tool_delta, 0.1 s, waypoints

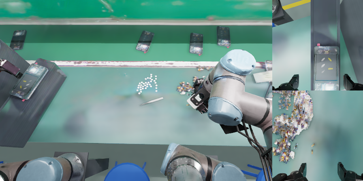R 266 624 224, 0 100 0, 11 0 -99, 64. L -503 490 300, 0 100 0, -94 0 33, 88. Camera 754, -1 91 41, 100 1 0

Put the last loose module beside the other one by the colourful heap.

R500503493500500500524 L500500499501500500500
